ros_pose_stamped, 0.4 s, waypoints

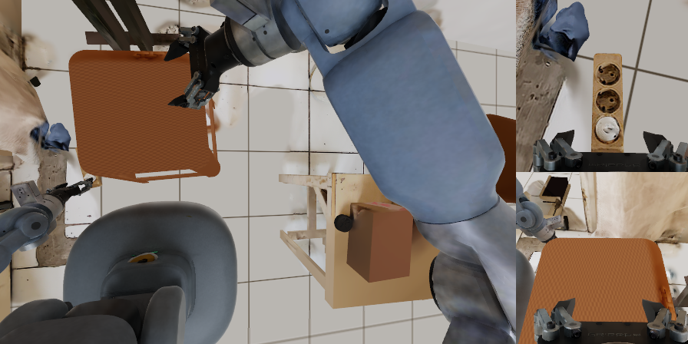R 458 -118 601, -6 66 -75, 100 8 0, 79. L 261 296 101, 34 8 -94, 22 -97 0, 83. Camera 296 -199 1011, 0 -20 -98, 0 -98 20
right_pose: {position: {x: 0.4582, y: -0.1183, z: 0.6012}, orientation: {x: -0.632, y: -0.688, z: -0.241, w: 0.263}}
right_gripper: {position: 0.0792}
left_pose: {position: {x: 0.2605, y: 0.2959, z: 0.1011}, orientation: {x: -0.978, y: -0.110, z: -0.174, w: 0.021}}
left_gripper: {position: 0.0827}

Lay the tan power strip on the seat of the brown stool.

right_pose: {position: {x: 0.4586, y: -0.1184, z: 0.6017}, orientation: {x: -0.633, y: -0.688, z: -0.241, w: 0.262}}
right_gripper: {position: 0.0779}
left_pose: {position: {x: 0.2864, y: 0.3010, z: 0.0219}, orientation: {x: -0.978, y: -0.115, z: -0.171, w: 0.019}}
left_gripper: {position: 0.0817}
